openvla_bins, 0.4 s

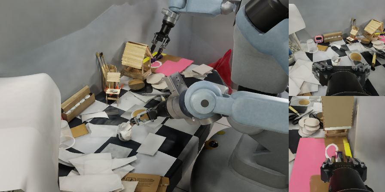R 52 -224 1615, -42 90 12, -78 -42 46, 38. L -10 62 989, -54 18 82, 74 -37 56, 104. Camera 713, 0 -85 -53

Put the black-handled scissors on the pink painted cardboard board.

157 127 67 128 153 78 94 128 128 128 128 128 128 255
